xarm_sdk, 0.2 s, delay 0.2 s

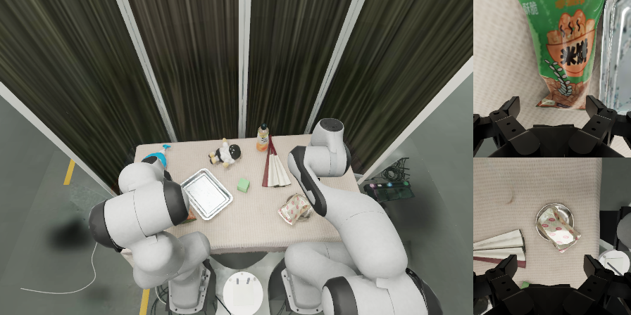R 328 -254 303, -2 -2 -100, -100 0 2, 85. L 275 342 76, -23 -13 -97, 54 -84 -2, 85. Camera -158 32 1224, 53 1 -85, 1 -100 -1
right.set_servo_cartesian([328.1, -253.8, 303.0, 178.6, -0.9, -89.9])
right.set_gripper_position(850)
left.set_servo_cartesian([275.2, 341.6, 76.0, -178.9, 15.2, 33.2])
left.set_gripper_position(849)

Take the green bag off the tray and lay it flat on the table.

left.set_servo_cartesian([284.8, 326.5, 75.9, -179.6, 15.0, 33.7])
